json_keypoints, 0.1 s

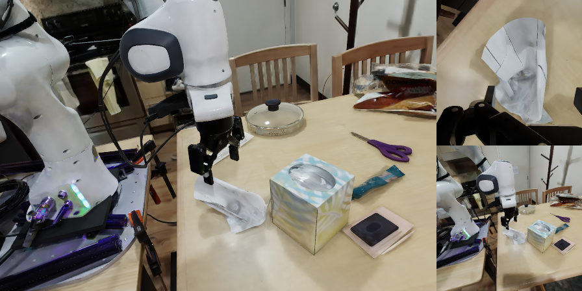R 344 -124 117, -2 1 -100, 74 67 -1, 88. Camera 316 -590 478, 5 85 -53, 97 -17 -17
{"arm": {"points": [346.8, -125.9, 237.0, 303.6, -160.4, 117.6, 384.2, -88.2, 116.5]}}

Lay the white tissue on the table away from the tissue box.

{"arm": {"points": [350.8, -133.7, 230.0, 310.1, -169.6, 110.0, 390.5, -97.1, 109.9]}}
